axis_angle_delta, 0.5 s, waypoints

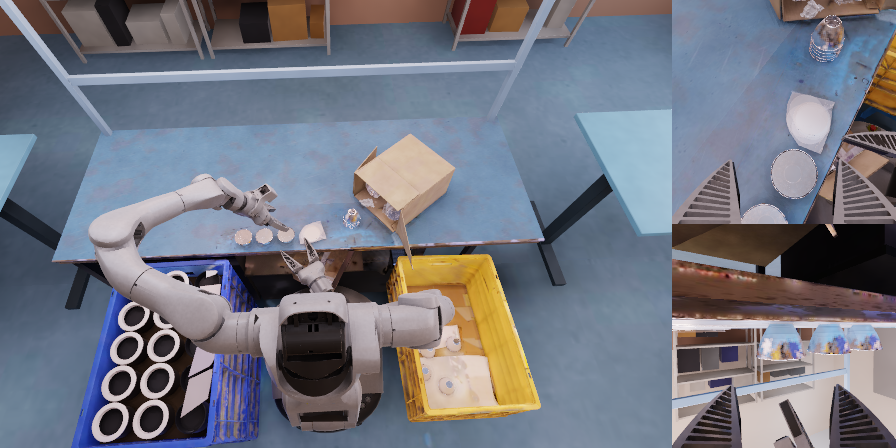R 438 104 74, 86 50 -5, -50 86 0, 93. L 521 154 151, 24 -39 -89, -85 -52 0, 95. Camera -176 -38 1318, 50 -2 -87, -4 -100 0

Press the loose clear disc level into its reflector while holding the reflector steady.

right position: -0.4 -0.4 0.8; rotation: -0.46 -0.86 0.23 0.5; gripper: 9.4
left position: 0.2 0.0 0.5; rotation: -0.80 -0.53 -0.30 3.2; gripper: 9.6
